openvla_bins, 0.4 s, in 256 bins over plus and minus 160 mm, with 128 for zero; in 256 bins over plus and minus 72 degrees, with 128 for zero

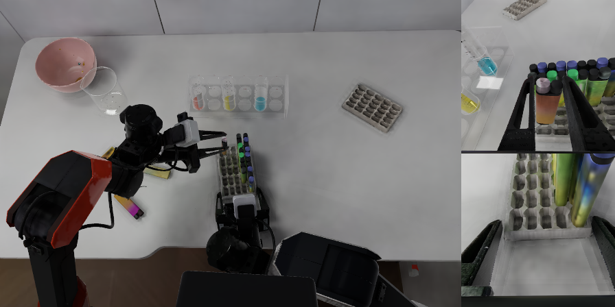R 19 92 891, -10 -70 70, 99 -11 2, 78. L -18 -23 840, 96 -11 24, 17 96 -23, 22. Camera 868, -4 -40 -92

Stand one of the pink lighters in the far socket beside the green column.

128 128 128 128 128 128 177 135 128 133 128 128 128 0
